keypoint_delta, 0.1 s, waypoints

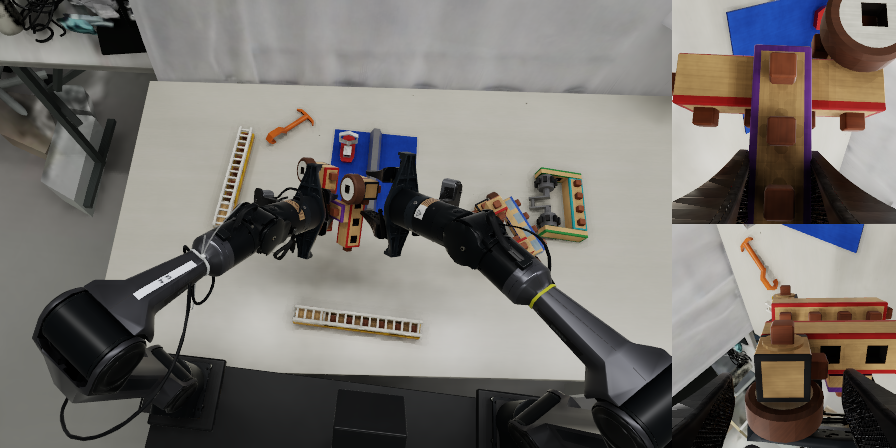R 74 690 351, -53 62 58, -10 64 -76, 61. L 0 771 368, 47 72 51, 11 -62 78, 31. Camera 950, 2 92 39, 100 -2 0

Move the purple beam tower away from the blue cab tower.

R530491479503511499522518492 L500499500496520475502482523
